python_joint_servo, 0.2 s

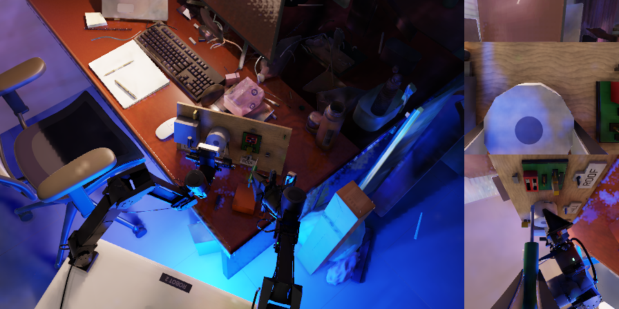R joints 9 83 45 21 -44 92, 384 -123 184, 57 79 -22, -34 -1 -94, 15. L joints -40 131 66 77 -45 8, 492 46 117, 99 9 12, 9 -100 0, 71. Camera -153 -269 1244, 47 19 -86, 37 -93 0
right.servo_j([0.159, 1.442, 0.789, 0.362, -0.762, 1.605])
right.gripper.move(0.015)
left.servo_j([-0.703, 2.285, 1.149, 1.348, -0.787, 0.132])
left.gripper.move(0.071)

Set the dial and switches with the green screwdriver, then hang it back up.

right.gripper.move(0.000)
left.servo_j([-0.696, 2.268, 1.133, 1.324, -0.758, 0.175])
left.gripper.move(0.030)
